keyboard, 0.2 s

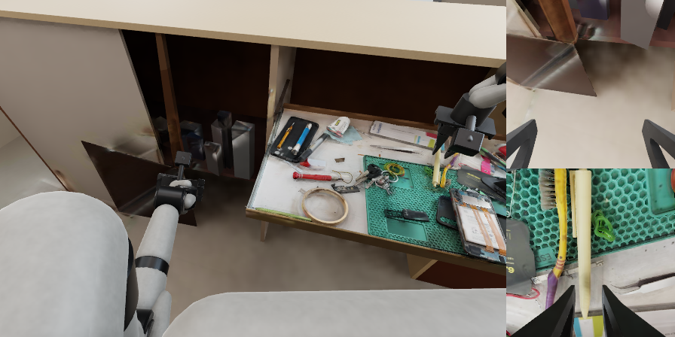R 441 383 436, -1 100 0, -86 -1 50, 22. L -222 614 531, -14 65 75, 98 21 0, 89. Base. Camera 419, 1 71 70, 100 -1 0

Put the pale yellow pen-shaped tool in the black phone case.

R> a2 f13 e1
